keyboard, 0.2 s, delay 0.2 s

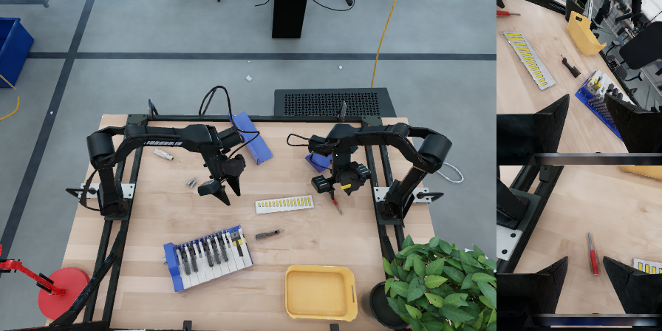R 300 976 339, 15 85 -50, -96 -1 -29, 54. L -64 895 303, 40 57 -71, -50 -52 -70, 55. Camera 1013, -1 91 42, 100 2 0

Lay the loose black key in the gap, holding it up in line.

L> d14 f6 s7 i3 e5 l4 x1
